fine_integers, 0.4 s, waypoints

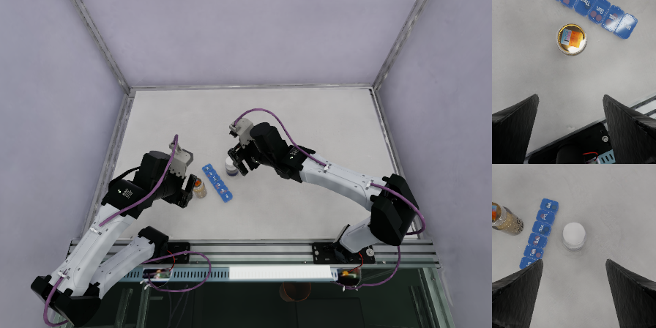R 274 28 177, 53 65 -55, 78 -63 1, 70. L 163 218 154, 54 -29 -79, -47 -88 0, 70. Camera -180 -5 941, 49 2 -87, 0 -100 -2
27437,2798,17719,-22107,-10688,-12066,7038,16262,21828,15374,27444,-6885,9379,6979

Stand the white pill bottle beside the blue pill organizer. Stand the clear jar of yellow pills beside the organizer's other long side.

26651,2055,15733,-22823,-10866,-11114,6986,16245,21799,15367,27446,-6894,9434,7024
